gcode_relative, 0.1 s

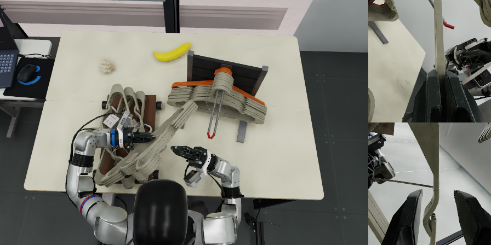R 222 -22 323, 22 85 49, -26 -43 86, 33. L 281 59 253, 7 -99 -7, -59 -10 80, 5. Camera -11 -45 1102, 38 0 -93, 1 -100 0

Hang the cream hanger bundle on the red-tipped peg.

T1 G91 G1 X2.2 Y8.2 Z3.7 A-0.2 B-0.1 C0.0 S34.3
T2 G91 G1 X0.0 Y0.0 Z0.0 A0.0 B0.0 C0.0 S0.0
